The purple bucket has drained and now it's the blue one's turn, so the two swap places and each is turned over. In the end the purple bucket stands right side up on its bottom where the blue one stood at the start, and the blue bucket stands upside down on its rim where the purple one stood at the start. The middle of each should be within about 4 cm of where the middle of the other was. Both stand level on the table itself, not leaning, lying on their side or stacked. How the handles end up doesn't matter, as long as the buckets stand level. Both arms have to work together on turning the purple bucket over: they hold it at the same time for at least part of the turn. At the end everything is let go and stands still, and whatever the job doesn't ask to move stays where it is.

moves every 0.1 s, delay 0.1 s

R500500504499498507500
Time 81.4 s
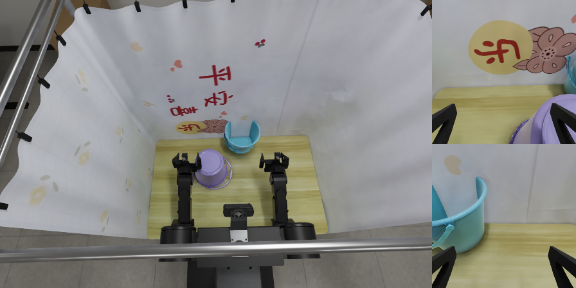C565 R568783365499538593600498502099e581794249 L456781365500534594600501500099e445794248

R500502507498496513500
R504501517496496517491
R504499524493495521492
R505498531489497520488
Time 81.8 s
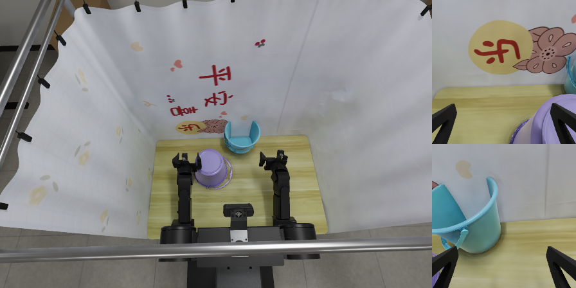C565 R565784368482541590597523508093e581794254 L456781365500534594600501500100e445794248

R504499535485498518492
R497498539481501513486
R494499541477505507490
R483500537480508499486
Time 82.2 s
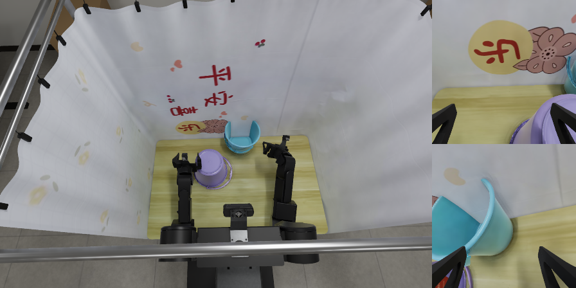C565 R566783381473558577589545498075e579791274 L456781365500534594600501500100e445794248

R475504531482510492491
R471511518486512487489
R472512513490513483493e480489528
R471515504494512483491e480493517
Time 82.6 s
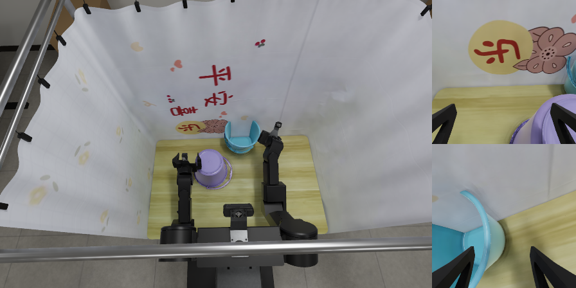C565 R561784391499576565591527469057e570786293 L456781365500534594600501500100e445794248

R476515502498512480495
R480514498498506490500
R483510499497498499500
R499503500
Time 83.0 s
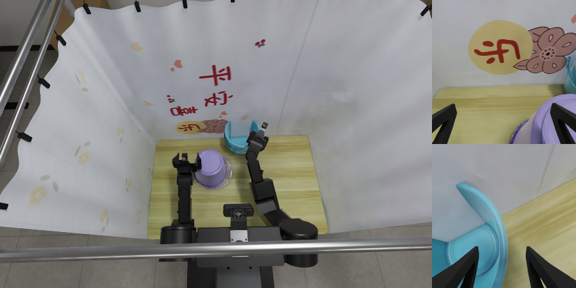C565 R553788392523575561590508456050e562784297 L456781365500534594600501500100e445794248

R502502500
R503502500
R502502500
R503502500
R503501500
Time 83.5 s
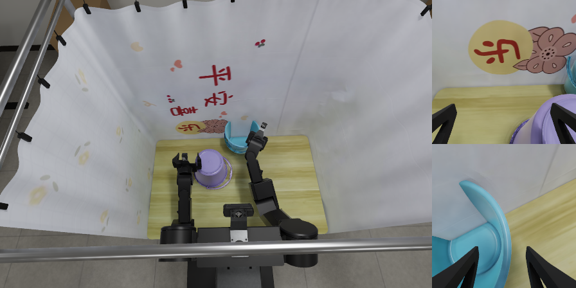C565 R553788392523576561590508457050e562784297 L456781365500534594600501500100e445794248

R503501499
hold
hold
hold
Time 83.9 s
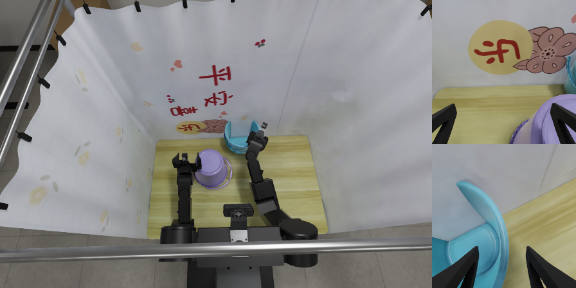C565 R553788392523576561590507457050e562784297 L456781365500534594600501500100e445794248

hold
R501505503
R503510505
R505518508498501499494
R507521510498501499494e510496507
R506522512499500500489e512495508
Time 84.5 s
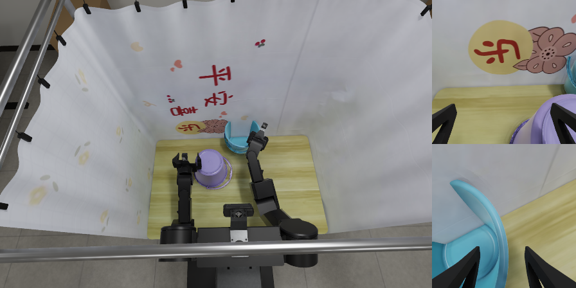C565 R554793394522576561590508456046e563784297 L456781365500534594600501500099e445794248

R508518513500500497492
R501511507499500499460
R497504503499499500464
R496502501499499500480
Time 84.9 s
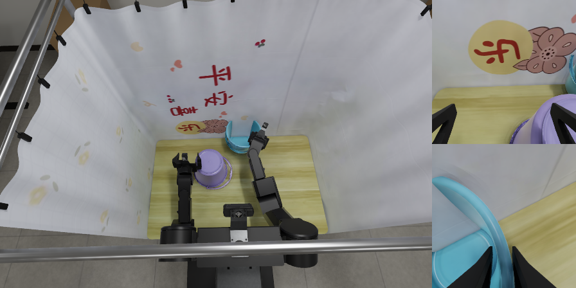C565 R557798398524576561590507456018e566783299 L456781365500534594600501500099e445794248

R497504499499500500485
R497503499499500500485
R497504499499500500485
R498490495502498505490
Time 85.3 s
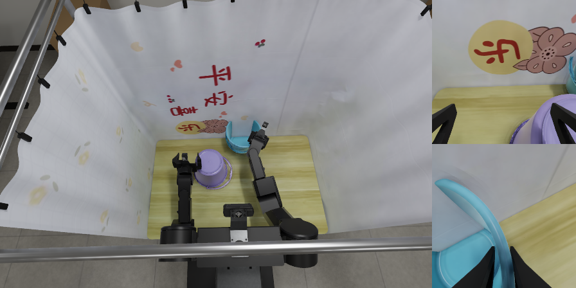C565 R557798398523576561590508456016e566783299 L456781365500534594600501500099e445794248

R499476491504496510490
R505465474507490512490
R515464457508485511488e543514460
R520474444507483506489e552515447
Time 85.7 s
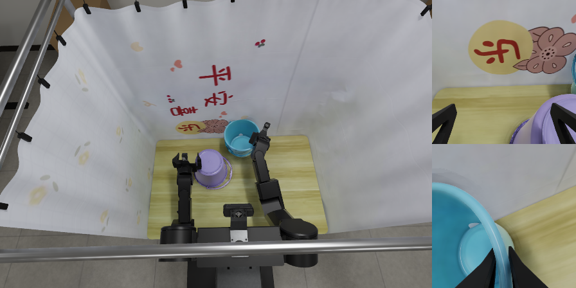C565 R554793392503578563592522468013e571785294 L456781365500534594600501500099e445794248

R516479442507480502489
R503488440506479502490
R499494439505479500490
R493495444504480500490
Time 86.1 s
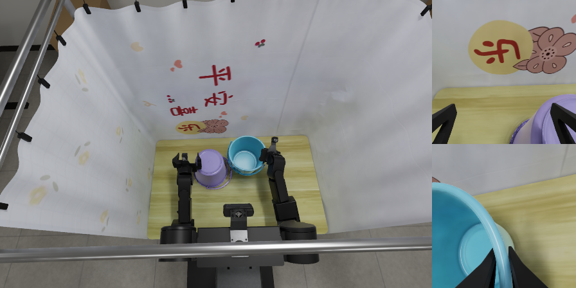C565 R558791368479575562596528498012e590789273 L456781365500534594600501500099e445794248

R491492449504482500490e536490459
R485490455503482501490e532488469
R483491458503482498490
R477490459503483500490
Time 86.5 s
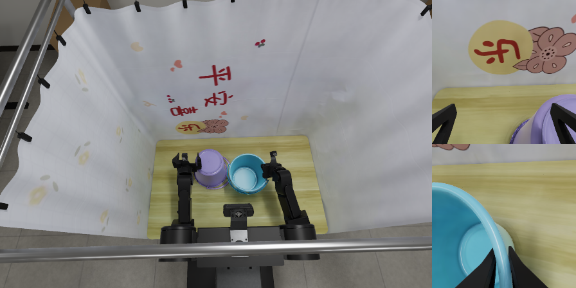C565 R555792349464575556593528523012e603786257 L456781365500534594600501500099e445794248

R474489458502482501490
R471487457502481501490e521487487
R469487457503481500490e521487491
R469495458503481499490
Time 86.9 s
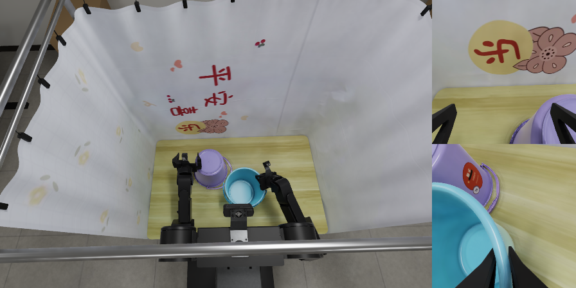C565 R545791333451574546585528545012e610782250 L456781365500534594600501500099e445794248

R470504460502483501490
R480511471501488501490
R489514482501493500490
R496508492500498499529
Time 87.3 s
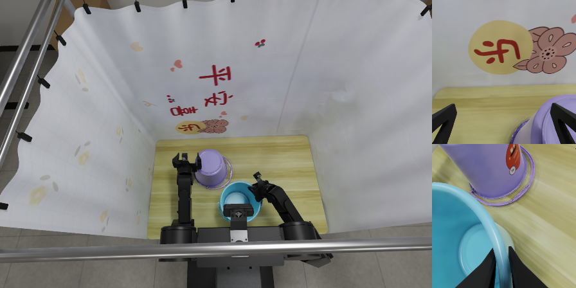C565 R536794321442573537573527562012e613780246 L456781365500534594600501500099e445794248

R499504495499499499529
R498498497501499500523
R498497497501499500505
R499498497
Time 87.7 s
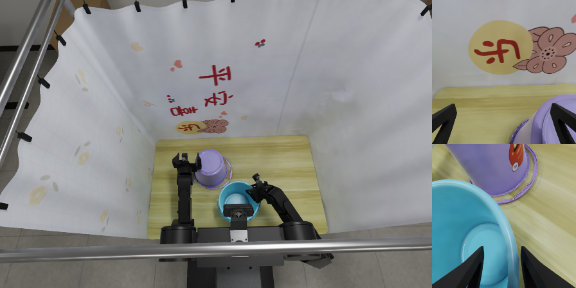C565 R535796320443574536573526563039e614780245 L456781365500534594600501500099e445794248

R499498497
R500499498
R500492497504501503500
R500483496507502506500
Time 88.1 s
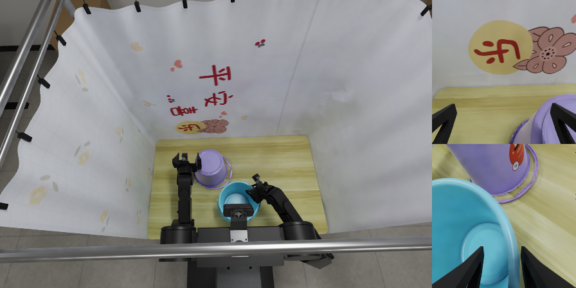C565 R535795320442573537573526563039e614779244 L456781365500534594600501500099e445794248

R503474494510503508500
R505465498513504510500
R504477498508502506500
R501490498502500502500
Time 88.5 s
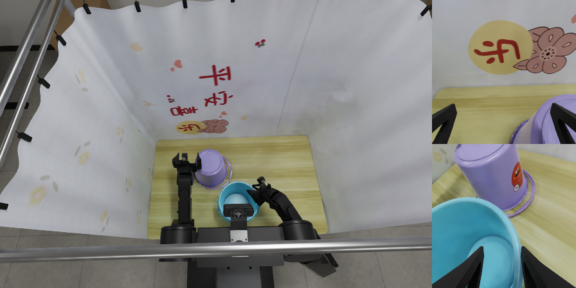C565 R536787318437560548573526564040e616777238 L456781365500534594600501500099e445794248

R501496501
R501496501
R501496502
R501496501
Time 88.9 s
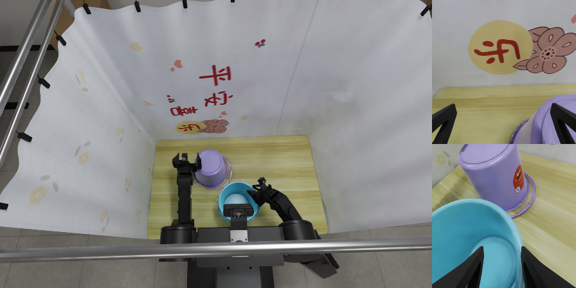C565 R536786318436560548572526564040e616777237 L456781365500534594600501500099e445794248

R500497501
R500498501
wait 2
R501498507506498498500 L498501497500501505500
R502496513512496496500 L495501494500501509500
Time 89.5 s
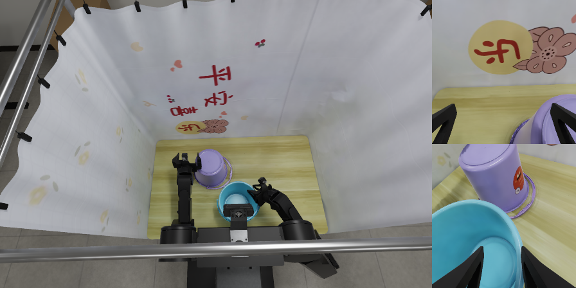C565 R536785318435558549572525565040e616776237 L456781365500535594600501500099e445794248

R506498522518495493500 L492505490498502515500
R506497529522493492500 L491505487498504520500
R507501532522493492500 L492505486499505521500
R507502534522493493500 L493506484499505522500
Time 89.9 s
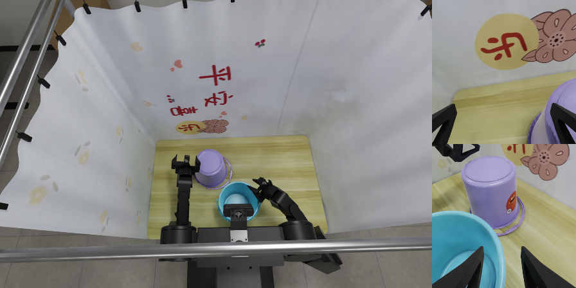C565 R536780326433546558566499576040e620774242 L452782362494536593597523497099e439793245

R506505536521493493493 L496509483498505522494
R505507537521493493493 L497509484498505522494
R502512539521493495489 L500512484499506522491
R500517540522493496494 L502514483499506522494
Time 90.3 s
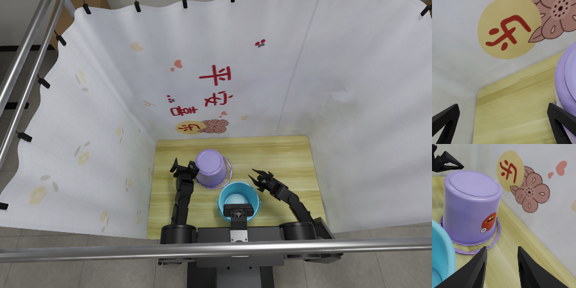C565 R537779339428528564555466576031e622774251 L450786356488535593584553491092e431790240

R496525542521493497489 L506520482498507522490
R491531542520493498493 L509522483499508521493
R484536540519493498489 L511525484499507521490
R482541538519494496493 L512529483499507521493
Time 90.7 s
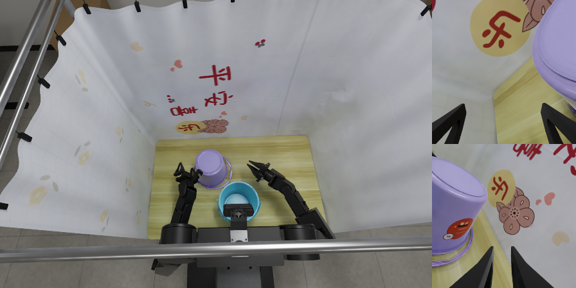C565 R535785354421507561544437564016e618776262 L452790350485529595562577487078e426787235

R479541532519493495500 L514531484500508519500
R477541527518492494500 L511531485501508519500
R477539523518492491500 L509531486501507518500
R476536520517492490500 L508530486501507517500
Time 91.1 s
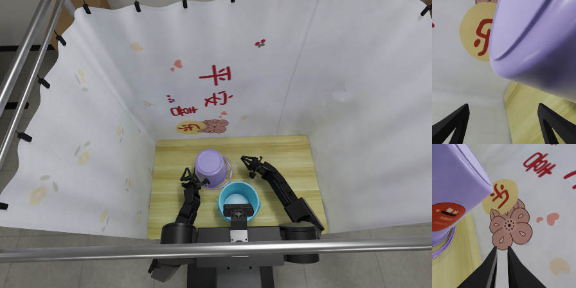C565 R527796365414493551531415542011e608780276 L458798345487520597537592486072e424785232

R476532515517491489500 L508528486501508517500
R476530512517491488500 L506527486502508517500
R476528510516489487500 L505525487502508516500
R476527508515488486500 L505527487501508515500
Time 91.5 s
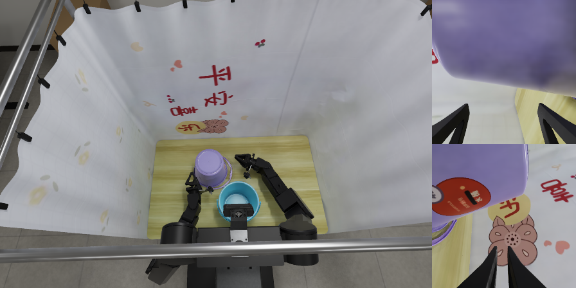C565 R519805370407494536513402517011e598780289 L461805341493511599513599490072e422784231

R477524507515488486500 L504523487503509514500
R478523506514487486500 L504524487503510514500
R485517504506492491500 L500519491500506509500
R493509504500498496500 L497513495497502504500
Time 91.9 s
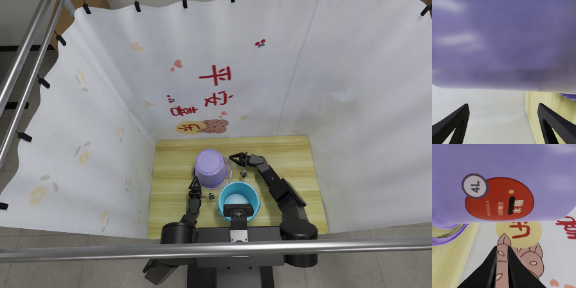C565 R511812371402504519494400494011e591777300 L464811338503504600494600497072e420783231

R497505499 L498504498
R496505498 L498502498
R496505498 L498502498
R496504498 L499502498
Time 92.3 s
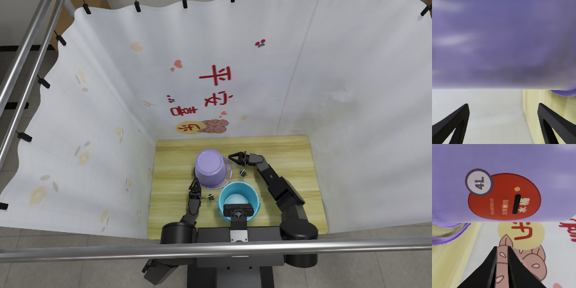C565 R511813372402506518493400494011e590776302 L464813337504505600492600495072e419783231

R497502499 L499502498
R496501500 L500501498
R497500500 L500501498
R497499500
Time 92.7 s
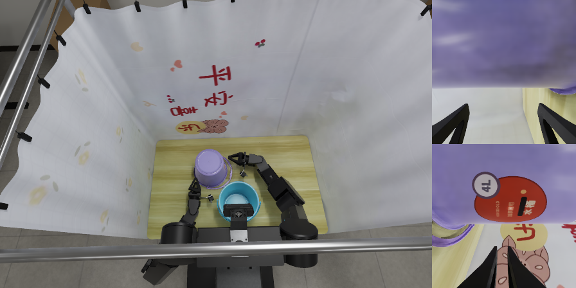C565 R511814372402507518492400495011e589776302 L464814337504506600491599495072e419782231

R499498501
R499497501
R499498501
hold
hold
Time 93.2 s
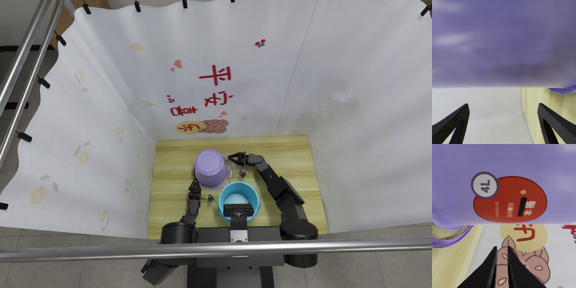C565 R510814372402507518492400494011e588776303 L464814337505506600491599494072e419782232

hold
R486500500 L500500512
R472500501 L500500523
R468498497 L506495529
R476500494 L511496526
R489502493 L515499515
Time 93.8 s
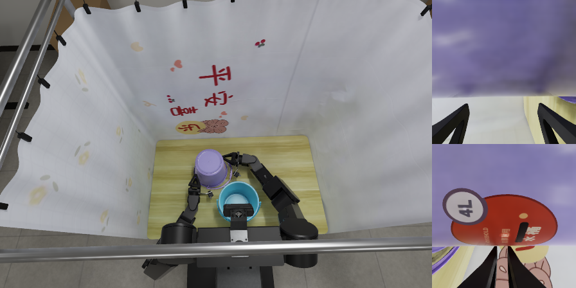C565 R500813372402506519492400494011e584777304 L463814343505506600490599494072e419783236

R493503490 L519500510
R491493489499495500500 L520491508501499497500
R489482488499491500500 L521482507
R490462488499485501500 L524461505500499497500
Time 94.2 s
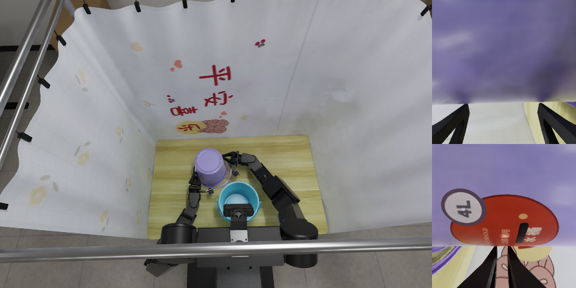C565 R501814373402510519489401497011e585776305 L463814346501508600489599492072e420784238

R488444487499481501500 L524443505501499496500
R490423491500479501500 L531420505502504491500
R492413490498477501500 L531414504500506489500
R498415486494480499500 L536410505499512487500
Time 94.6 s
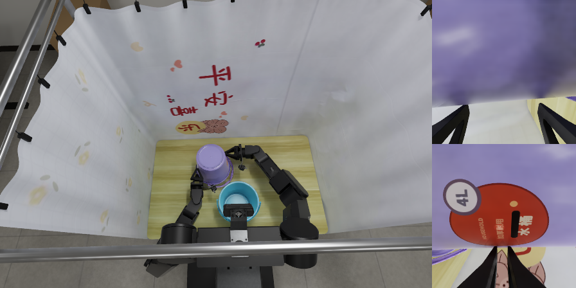C565 R505798373401516499484401506011e594767310 L467799346498518598492598482072e420784239

R502419484492483497500 L537411506497517484500
R506427479491485496500 L537419506497519483500
R505435479490489495500e518469511 L534429505496518482500
R506444478489492494500e516472508 L531441506494517482500
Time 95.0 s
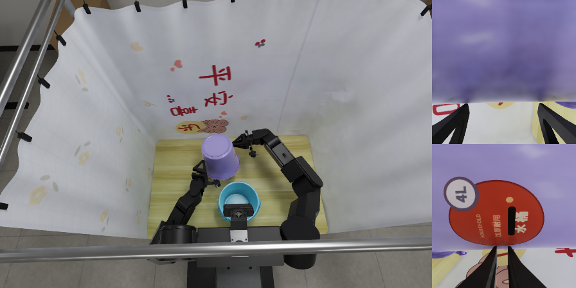C565 R515772374405525484472407522011e606751318 L479773346524530592507594468072e419785250

R507446479487494495500 L529446509493514481500
R507451478485495495500 L525453510489512482500
R506455478483496497500 L520459511486510483500
R504467473480497501500 L514472512484511486500
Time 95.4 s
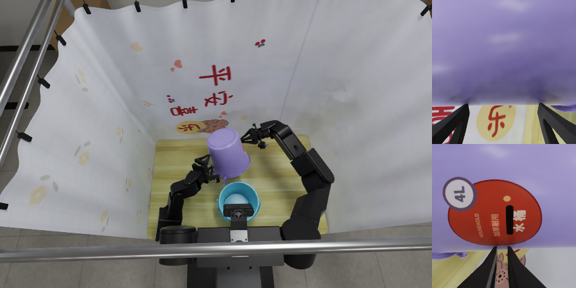C565 R525757371408532478461421547011e613740320 L488756346549539578518583447072e425786268

R502477470478497505500 L512483510482512489500e481478542
R500488464478494510500 L511493502483516490500
R498496461479492514500 L511498496486518491500
R500504460479493516500 L516500489485519488500
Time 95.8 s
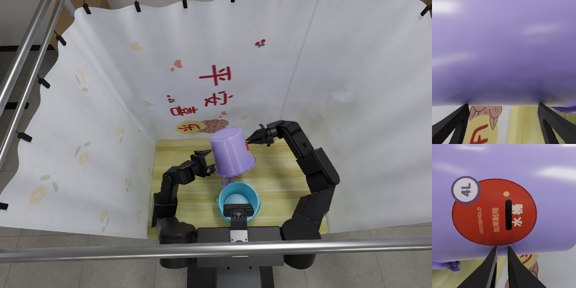C565 R531748364406518470466438570011e617739317 L490749346569545556519564426072e420779281

R501505461480494518500 L518497485487520486500
R501505459481494519500 L518497483488519485500
R501506458482495520500e507526472 L518498481488519484500
R500504455483496521500e507526468 L517500480487518483500
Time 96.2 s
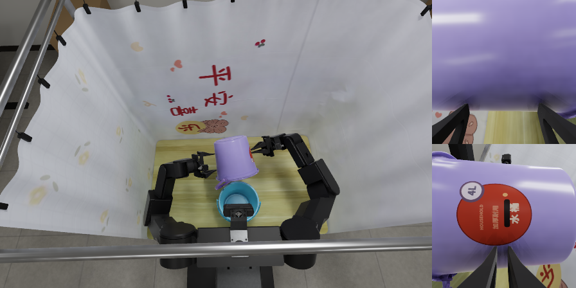C565 R535751353407485467477454586011e620749307 L493748340589536527509546412072e414775282

R499506453485496518500 L517503478486517483500
R498504450485498519500 L515506476484515483500
R498501449485499519500 L514508475482514484500
R499499447486500517500 L514509474482513484500
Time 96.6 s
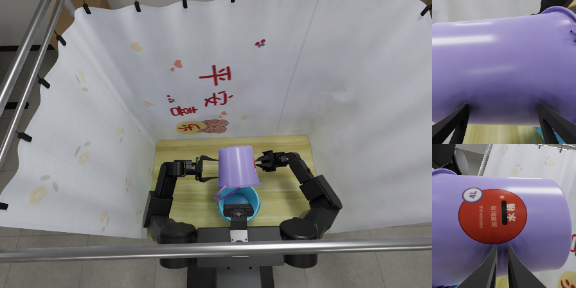C565 R539754338415453476489473596011e624759292 L496746330599513501497529404072e413776279

R498498447486501515500 L513509473482513485500
R497495446486502514500 L513509471480512484500e504508483
R496495447485503513500 L513509471480510485500
R494492451486503511500 L511511473480509488500
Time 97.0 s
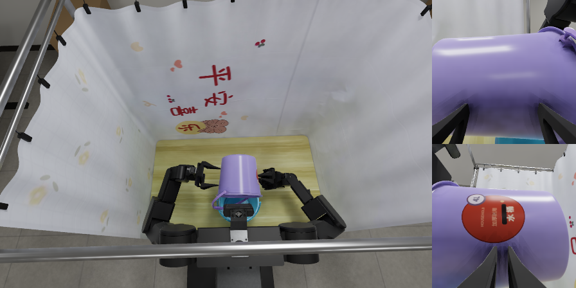C565 R541755322426433496500494600011e627766273 L497746320598485486486506401072e413778273

R493491456487502509500 L511509476482508488500
R493490464489501507500 L511508482484506491500
R492489471491501506500e498503469 L511508485486504492500
R492491480496499503500e497504481 L512507489492503496500
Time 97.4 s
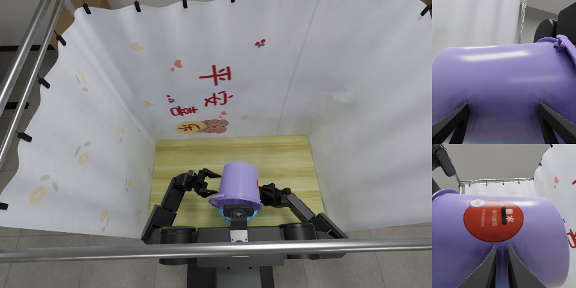C565 R541754310434426516507515599011e629767257 L497747313592464485478486403072e413780265

R493492488 L513506493497503499500
R493493492 L513502496
R493493492 L512502497
R493494492 L512502496
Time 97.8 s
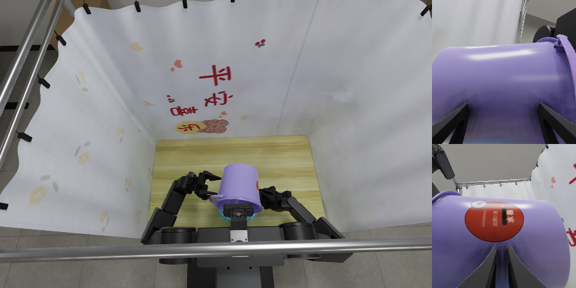C565 R541754308435426518508518598011e629767253 L497748312591461485477483404072e413781262

R493494492 L512502496
R493494492 L513501497
R493494492 L513501497
R493494493 L512502496
R493494493 L512502496
R493494492 L513502496
R493494492 L513501496
R493494492 L513501496
R492493490498499503500 L512502495497503498500
R492492488496500503500 L512502494494503497500
R490492485493501504500 L511503492490503494500
R489492482490501505500 L510504491487503493500
R488490484488501505500 L510504494485503491500
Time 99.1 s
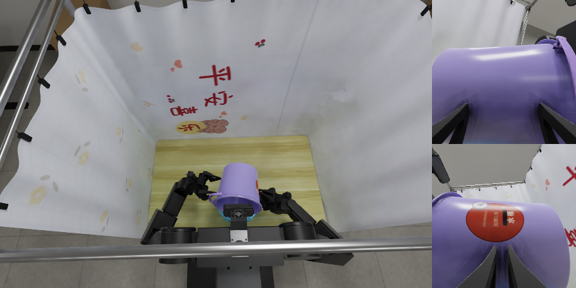C565 R541752307438426526511525596011e629767250 L496748312588454490475474407072e414781260

R487489487487501505500 L509503497483503490500
R486489493486501505500 L509503501482502491500
R485489498485501505500 L509503504482501492500
R485489504486500505500 L509502508482500493500
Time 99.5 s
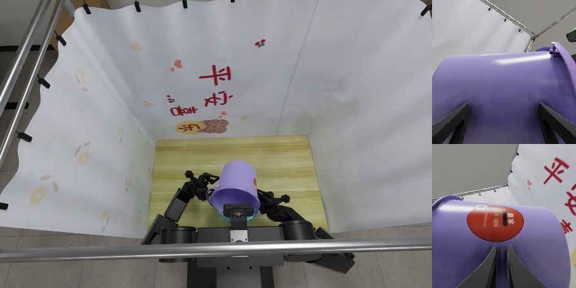C565 R538750307444430545516544588011e628768244 L494747315580440504471456415072e414782256

R485489508485500506500 L509502511482500494500
R485490515485499506500 L509501517482500495500
R485491520485498506500 L509501521482500496500
R487494530485498506500 L510502528483500499500
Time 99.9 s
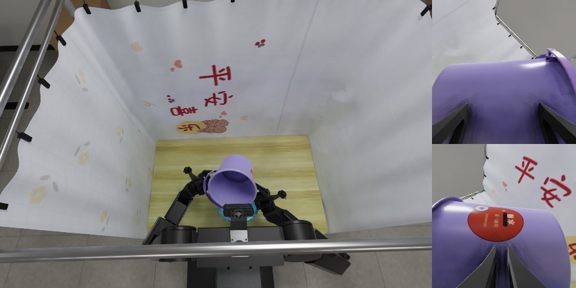C565 R536750316451441564517566574011e624771244 L491748326572437528471436429072e414782254

R489495537485498507500 L512503533484500502500
R491499541487497507500 L515503538486501504500
R493503543487496508500e481516523 L517505540486503504500
R496512546487497506500e481514522 L520511542487504506500
